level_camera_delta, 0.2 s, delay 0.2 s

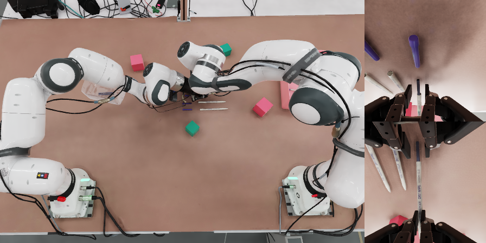R 202 954 549, 58 81 1, -3 1 100, 9. L 109 1016 546, 74 67 2, -4 0 100, 27. Camera 1040, -1 93 36, 100 1 0

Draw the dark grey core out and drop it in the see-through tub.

R500500500500500500491 L502505499500501501499
